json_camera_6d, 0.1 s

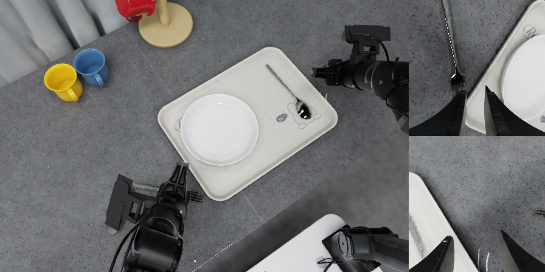R 302 -150 755, -7 -27 96, 100 1 8, 40. L -57 113 632, 4 -14 99, 29 -94 -14, 18. Camera 746, 0 -37 -93
{"right": {"position": [0.302, -0.150, 0.755], "rotation": [0.030, -0.964, -0.264, 0.997, 0.009, 0.079], "gripper": 0.040}, "left": {"position": [-0.057, 0.113, 0.632], "rotation": [-0.955, -0.297, 0.002, 0.294, -0.945, -0.144], "gripper": 0.018}}

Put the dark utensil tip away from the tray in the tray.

{"right": {"position": [0.326, -0.157, 0.758], "rotation": [0.169, -0.937, -0.305, 0.984, 0.180, -0.008], "gripper": 0.040}, "left": {"position": [-0.081, 0.128, 0.631], "rotation": [-0.967, -0.253, -0.022, 0.253, -0.957, -0.144], "gripper": 0.019}}
